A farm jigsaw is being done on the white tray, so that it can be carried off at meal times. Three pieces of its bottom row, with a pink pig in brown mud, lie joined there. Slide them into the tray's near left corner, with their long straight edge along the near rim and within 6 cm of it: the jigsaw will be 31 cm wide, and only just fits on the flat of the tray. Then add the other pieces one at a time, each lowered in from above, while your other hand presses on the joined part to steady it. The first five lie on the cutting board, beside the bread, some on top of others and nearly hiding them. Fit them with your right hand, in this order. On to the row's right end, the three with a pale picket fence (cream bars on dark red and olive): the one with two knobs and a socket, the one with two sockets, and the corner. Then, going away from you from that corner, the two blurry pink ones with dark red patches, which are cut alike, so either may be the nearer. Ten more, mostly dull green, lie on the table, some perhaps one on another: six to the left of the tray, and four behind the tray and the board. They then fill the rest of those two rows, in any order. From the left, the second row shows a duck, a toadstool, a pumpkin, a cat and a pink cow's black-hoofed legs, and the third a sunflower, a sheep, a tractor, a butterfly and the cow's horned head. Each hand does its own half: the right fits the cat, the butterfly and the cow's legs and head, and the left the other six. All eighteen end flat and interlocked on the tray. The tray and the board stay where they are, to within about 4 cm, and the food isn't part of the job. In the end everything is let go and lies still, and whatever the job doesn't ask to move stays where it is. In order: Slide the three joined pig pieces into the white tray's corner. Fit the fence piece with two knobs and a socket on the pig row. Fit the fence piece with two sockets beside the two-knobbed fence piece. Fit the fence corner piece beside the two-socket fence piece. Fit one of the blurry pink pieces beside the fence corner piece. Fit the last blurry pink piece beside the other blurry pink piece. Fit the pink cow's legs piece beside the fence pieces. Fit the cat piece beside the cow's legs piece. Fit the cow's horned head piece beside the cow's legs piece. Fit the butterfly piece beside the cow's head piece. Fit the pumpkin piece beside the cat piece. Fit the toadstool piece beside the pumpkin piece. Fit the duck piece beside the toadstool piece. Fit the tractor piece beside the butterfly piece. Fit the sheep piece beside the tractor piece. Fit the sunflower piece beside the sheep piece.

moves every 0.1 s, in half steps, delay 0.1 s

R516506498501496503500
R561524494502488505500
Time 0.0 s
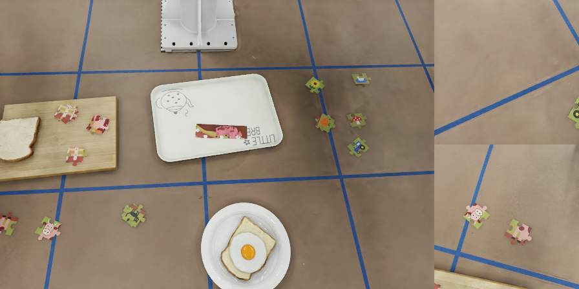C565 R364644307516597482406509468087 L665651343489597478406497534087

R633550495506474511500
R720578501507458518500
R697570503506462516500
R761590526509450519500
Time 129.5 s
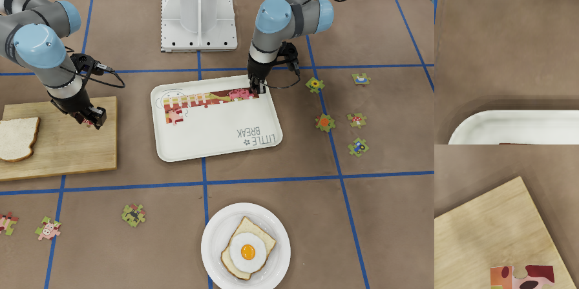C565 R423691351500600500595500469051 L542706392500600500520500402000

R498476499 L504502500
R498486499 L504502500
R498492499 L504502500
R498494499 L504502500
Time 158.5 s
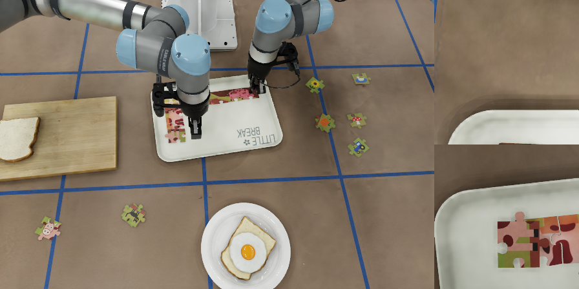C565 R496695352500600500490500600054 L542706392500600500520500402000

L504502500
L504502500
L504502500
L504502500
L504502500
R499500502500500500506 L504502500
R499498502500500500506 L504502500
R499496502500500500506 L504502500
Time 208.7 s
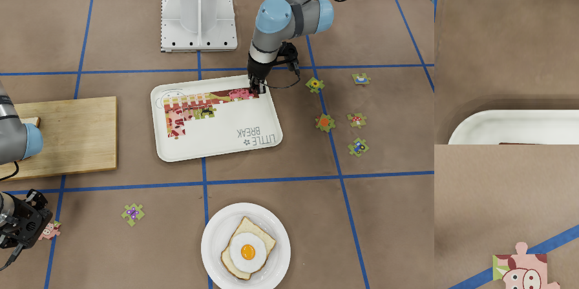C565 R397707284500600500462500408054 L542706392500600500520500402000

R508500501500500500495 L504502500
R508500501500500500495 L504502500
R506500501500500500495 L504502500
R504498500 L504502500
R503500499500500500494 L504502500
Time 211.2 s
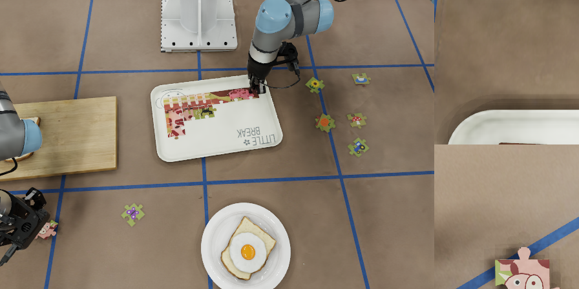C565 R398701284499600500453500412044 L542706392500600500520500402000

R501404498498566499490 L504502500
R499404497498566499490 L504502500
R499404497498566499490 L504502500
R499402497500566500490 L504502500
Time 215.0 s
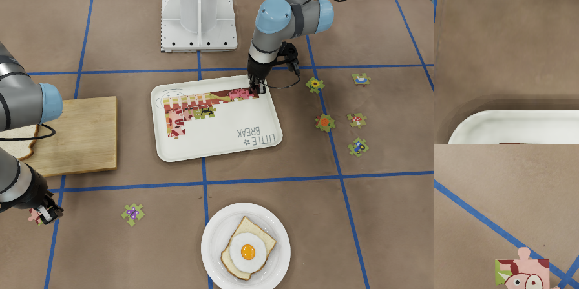C565 R421679292497600501437497578044 L542706392500600500520500402000

R718566625498530504490 L504502500
R677552605498526504490 L504502500
R701554631497530501490 L504502500
R717554653497532501490 L504502500
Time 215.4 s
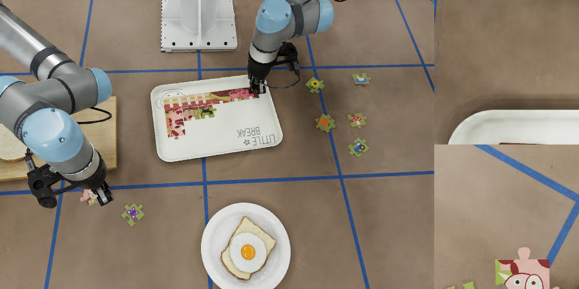C565 R444687305495600501447497584044 L542706392500600500520500402000

R675542628498526499490 L504502500
R693542653496530498490 L504502500
R700538672497532497490 L504502500
R659530641497526497490 L504502500
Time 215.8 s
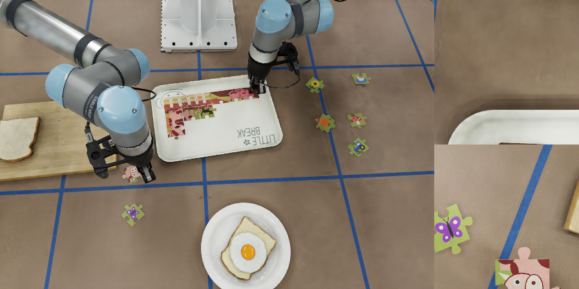C565 R467693321495600500457497590044 L542706392500600500520500402000

R667526658498528495490 L504502500
R666522666498528495490 L504502500
R666518675501530494490 L504502500
R655512670501528494490 L504502500
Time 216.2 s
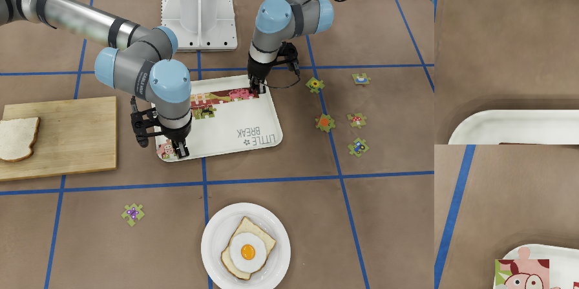C565 R487696339496600500468499595044 L542706392500600500520500402000

R631508651501524494490 L504502500
R598504616500518496490 L504502500
R564502578500512496490 L504502500
R538500547499508497490 L504502500
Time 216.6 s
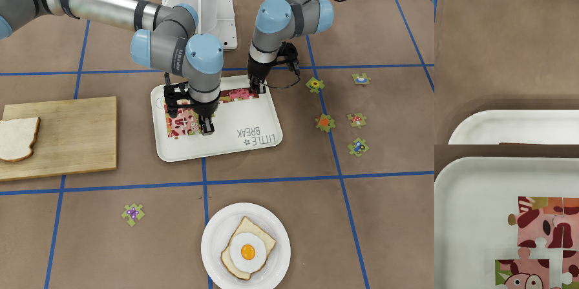C565 R503698357499600500478500598044 L542706392500600500520500402000

R521498527 L504502500
R511498516 L504502500
R507498509 L504502500
R506498507 L504502500
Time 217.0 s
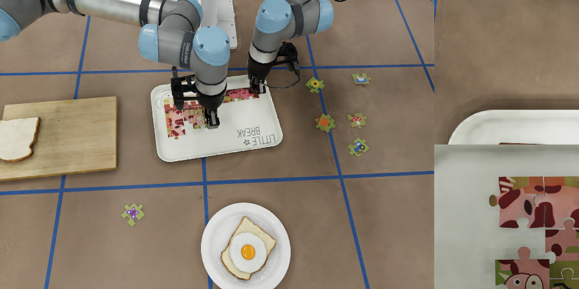C565 R507698361499600500481500598044 L542706392500600500520500402000

R505500504 L504502500
R503500503 L504502500
L504502500
L504502500
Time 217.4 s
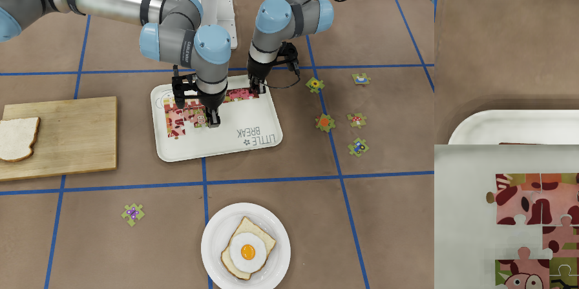C565 R507698361500600500481500598044 L542706392500600500520500402000

L504502500
L504502500
R486514496 L504502500
R461540490 L504502500
R449554487502498501490 L504502500
R449550487 L504502500
R461538490 L504502500
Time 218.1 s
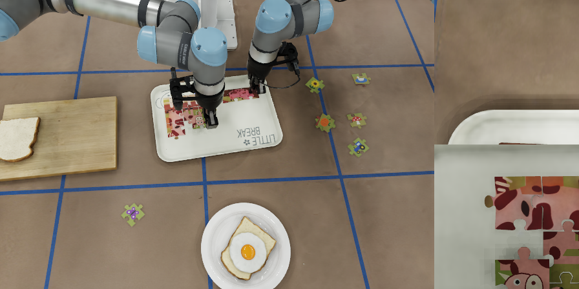C565 R505700361500600500481500598044 L542706392500600500520500402000

R474524491 L504502500
R483514495 L504502500
R487508494 L504502500
R491506496 L504502500
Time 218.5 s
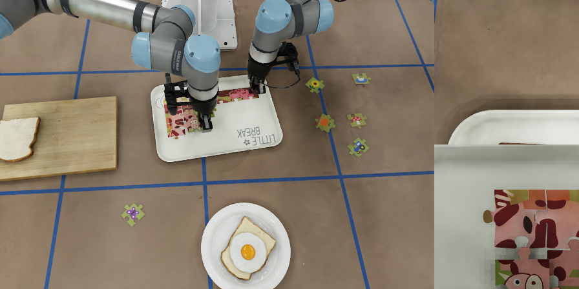C565 R502703361500600500480500598044 L542706392500600500520500402000

R493504497 L504502500
R494504498 L504502500
R496502498 L504502500
L504502500
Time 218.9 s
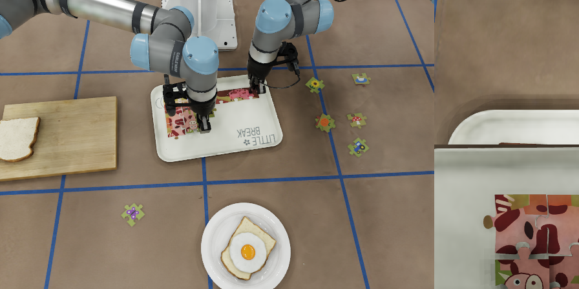C565 R501704360499600501480499598044 L542706392500600500520500402000

L504502500
L504502500
L504502500
R502500501 L504502500
R502502501 L504502500
R502504501 L504502500
R503506499 L504502500
R500506500 L504502500
R502506501 L504502500
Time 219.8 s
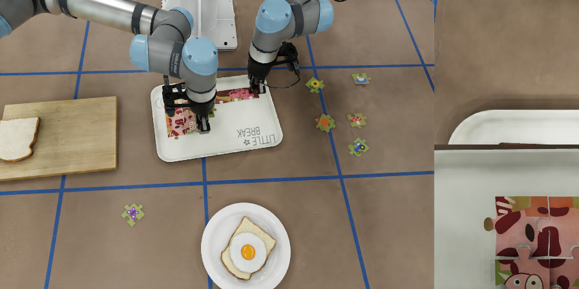C565 R501705360499600501480499598044 L542706392500600500520500402000

L504502500
L504502500
L504502500
L504502500
L504502500
L504502500
L504502500
L504502500
L504502500
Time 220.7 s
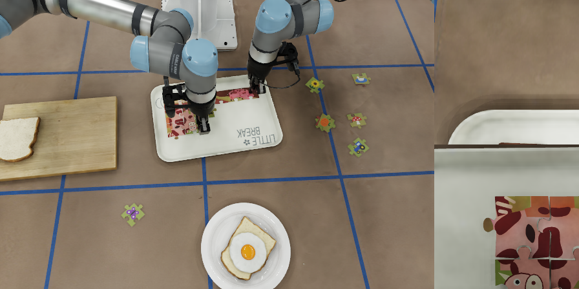C565 R501705360499600501480499598044 L542706392500600500520500402000

L504502500
L504502500
L504502500
L504502500
L504502500
R498500499500498500490 L504502500
L504502500
L504502500
L504502500
L504502500
L504502500
L504502500
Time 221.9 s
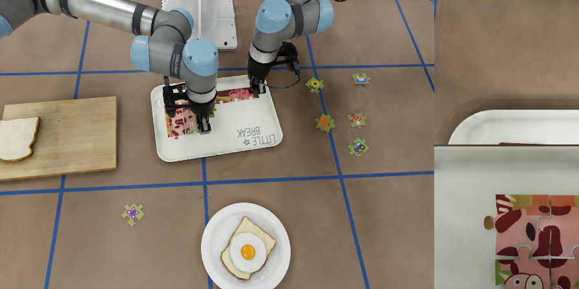C565 R501705360499600501479499598045 L542706392500600500520500402000

L504502500
L504502500
L504502500
L504502500
L504502500
L504502500
L504502500
L504502500
L504502500
R500500500500502500490 L504502500
L504502500
L504502500
L504502500
L504502500
L504502500
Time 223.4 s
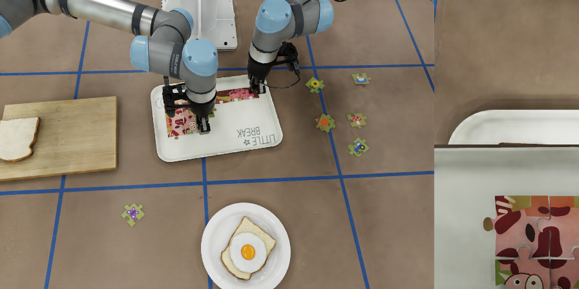C565 R501705360499600501480499598045 L542706392500600500520500402000

L504502500
L504502500
L504502500
L504502500
L504502500
L504502500
L504502500
L504502500
L504502500
R500500500500500500514 L504502500
R500500500500500500510 L504502500
R500500500500500500510 L504502500
R500500500500500500510 L504502500
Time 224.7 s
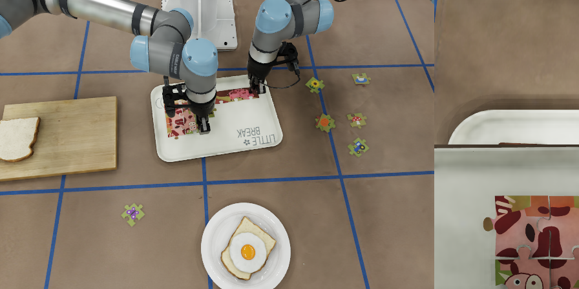C565 R501705360499600501480499598049 L542706392500600500520500402000

R500490500 L504502500
R500480500 L504502500
R500456500 L504502500
R500436500 L504502500
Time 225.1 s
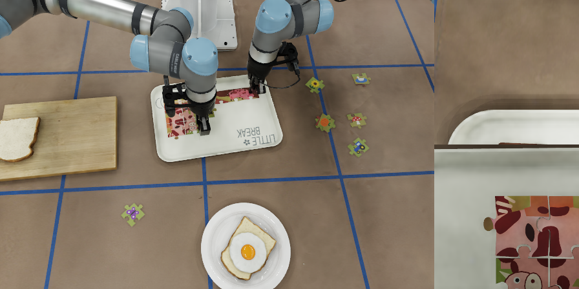C565 R501704360499600500480499598054 L542706392500600500520500402000

R500420500 L504502500
R500408500 L504502500
R502402501 L504502500
R504398502 L504502500
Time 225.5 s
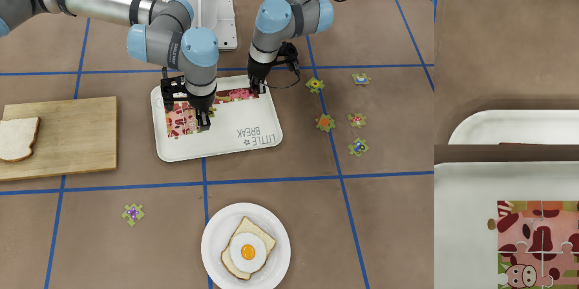C565 R500696360499600501480499598054 L542706392500600500520500402000

R504398500 L504502500
R504398500 L504502500
R504422500 L504502500
R504444502 L504502500
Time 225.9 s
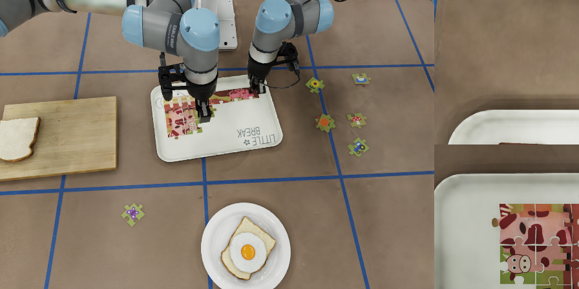C565 R500684360499600501480499598054 L542706392500600500520500402000

R502466501 L504502500
R502482501 L504502500
R502490501 L504502500
R504494500 L504502500
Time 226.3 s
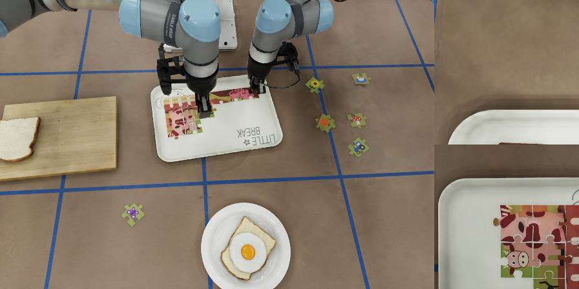C565 R500679360499600501480499598054 L542706392500600500520500402000

R504496500 L504502500
R503498499 L504502500
L504502500
L504502500
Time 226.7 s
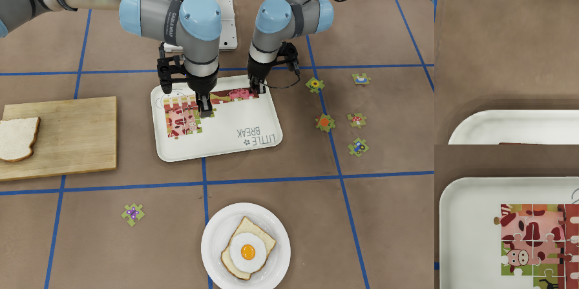C565 R501679360499600501480499598054 L542706392500600500520500402000

L504502500
L504502500
R500506489500504500500 L504502500
R498518460500514500500 L504502500
R492534414499530502500 L504502500
R482552361499548502500 L504502500
R466566307499566502500 L504502500
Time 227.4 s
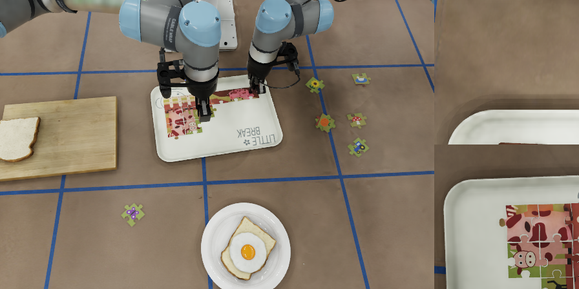C565 R501681355499600500485499599054 L542706392500600500520500402000

R444574262499580502500 L504502500
R450558304499566502500 L504502500
R428556284499574502500 L504502500
R405550271500578500500 L504502500
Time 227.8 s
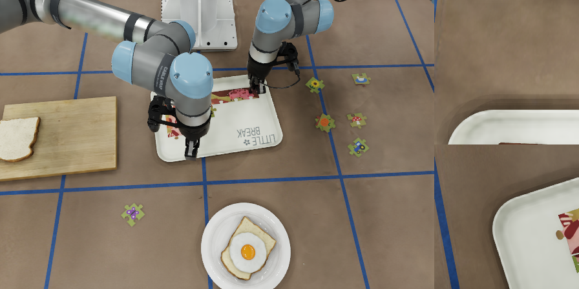C565 R496689331499600500514500599054 L542706392500600500520500402000

R420538317500564500500 L504502500
R399532301498570499500 L504502500
R385526304498570499500 L504502500
R374520304499572497500 L504502500
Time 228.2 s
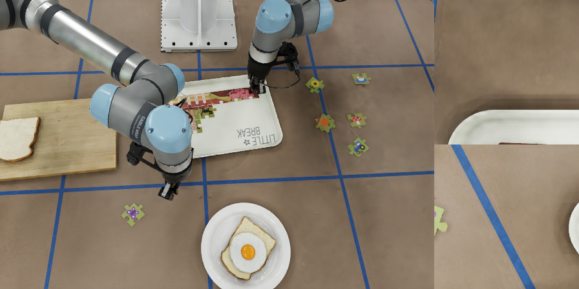C565 R486694307499600500542500591054 L542706392500600500520500402000

R377512322499566497500 L504502500
R398506362501552498500 L504502500
R430502411501536498500 L504502500
R457502449500522500500 L504502500
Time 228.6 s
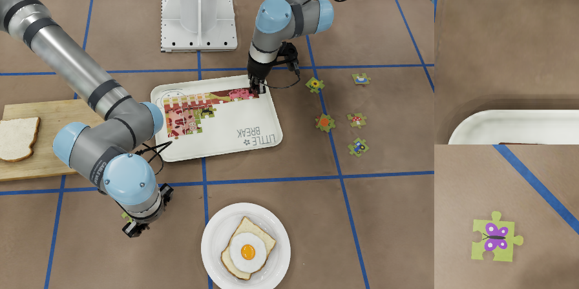C565 R472696286500600500564500577054 L542706392500600500520500402000

R477500473500512500500 L504502500
R489500486 L504502500
R494500493 L504502500
L504502500
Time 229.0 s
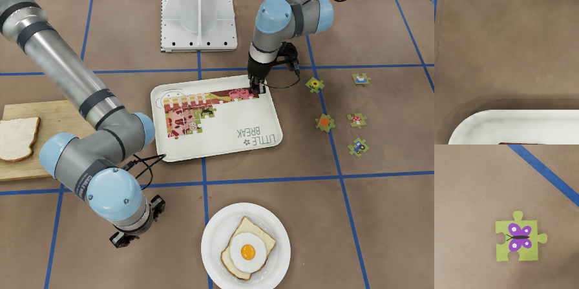C565 R468696281500600500569500572054 L542706392500600500520500402000

L504502500
L504502500
L504502500
L504502500
R487522514 L504502500
R462558538500496500500 L504502500
R447578551 L504502500
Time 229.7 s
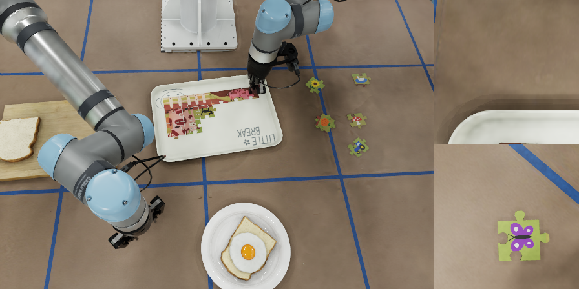C565 R467696281500600500570500571054 L542706392500600500520500402000

R452574551 L504502500
R465556540 L504502500
R478534525 L504502500
R489520515 L504502500
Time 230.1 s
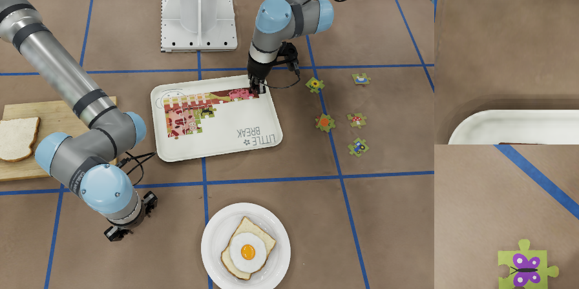C565 R462704286500600500569500572054 L542706392500600500520500402000

R493512510 L504502500
R497508507 L504502500
R498506506 L504502500
R498504504 L504502500
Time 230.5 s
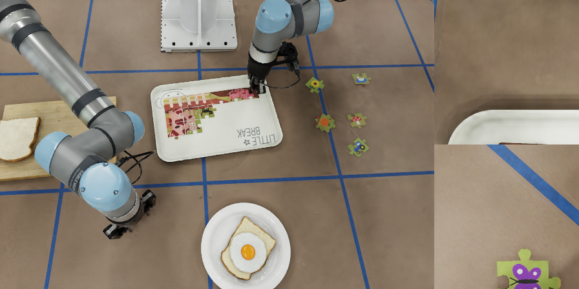C565 R461705287500600500569500573054 L542706392500600500520500402000

L504502500
L504502500
L504502500
L504502500
L504502500
R501500498 L504502500
R500502500 L504502500
R500504500 L504502500
R500506500 L504502500
R500508500 L504502500
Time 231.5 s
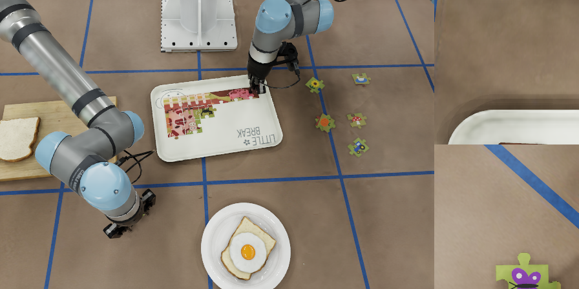C565 R461706287500600500569500573054 L542706392500600500520500402000

R500508500 L504502500
R502506501 L504502500
R502504501 L504502500
R504502500 L504502500
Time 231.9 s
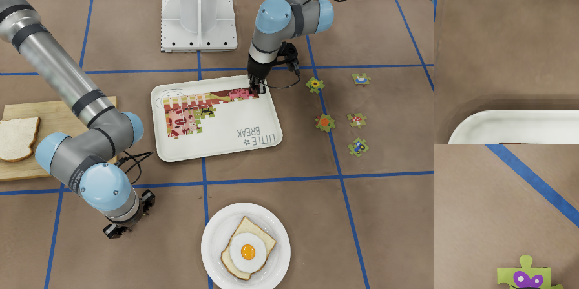C565 R460707287500600500569500573054 L542706392500600500520500402000

L504502500
L504502500
R502500501500500500495 L504502500
R502500501500500500495 L504502500
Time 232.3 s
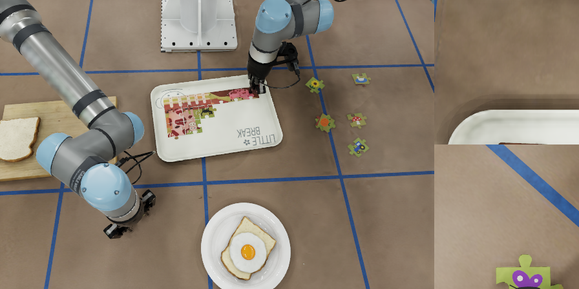C565 R461707287500600500569500573054 L542706392500600500520500402000

R500500500500500500495 L504502500
L504502500
R500500500500500500494 L504502500
R498500499500500500494 L504502500
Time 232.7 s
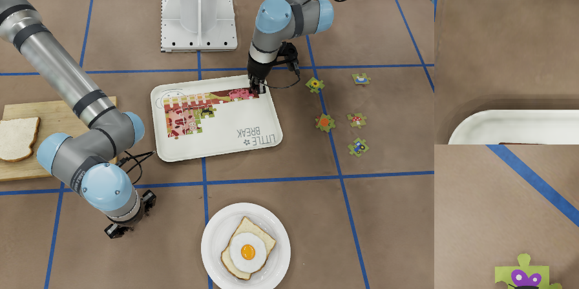C565 R461707287500600500569500573049 L542706392500600500520500402000

R498500499500500500494 L504502500
L504502500
R497498501500500500493 L504502500
R497498501500500500494 L504502500
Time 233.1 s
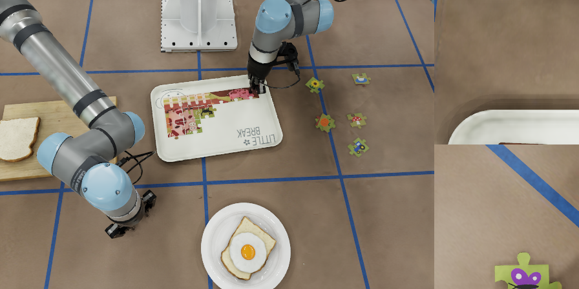C565 R461707287500600500569500573045 L542706392500600500520500402000

R496498500500500500494 L504502500
R496498500 L504502500
R494500499 L504502500
R494500499 L504502500
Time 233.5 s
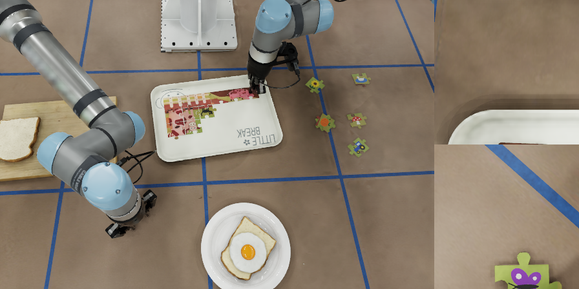C565 R461707288500600500569500573044 L542706392500600500520500402000

R496500500 L504502500
R496500500 L504502500
L504502500
L504502500
L504502500
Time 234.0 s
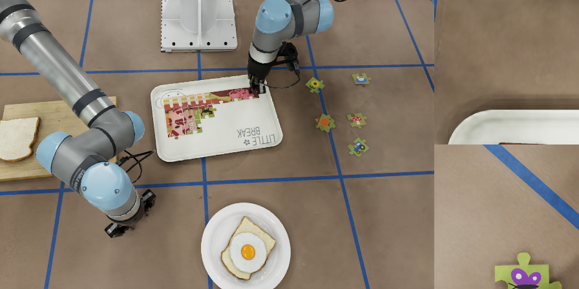C565 R461707288500600500569500573044 L542706392500600500520500402000

L504502500
L504502500
L504502500
R501490498 L504502500
R500480500 L504502500
R502458501 L504502500
R500438500 L504502500
R500422500 L504502500
R500412500 L504502500
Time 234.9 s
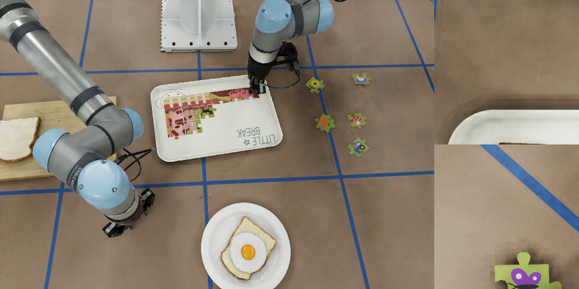C565 R461702288500600500569500573044 L542706392500600500520500402000

R500408500 L504502500
R499404502 L504502500
R499404502 L504502500
R499404502 L504502500
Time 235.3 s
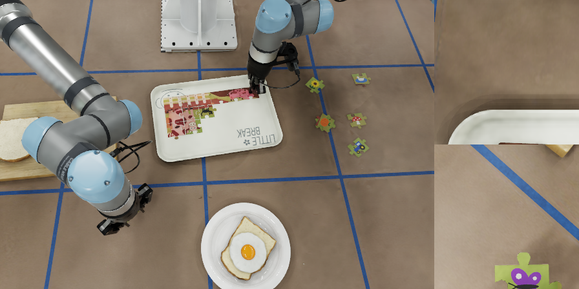C565 R461691287500600500569500573044 L542706392500600500520500402000

R499426502 L504502500
R500450500 L504502500
R500472500 L504502500
R500486500 L504502500
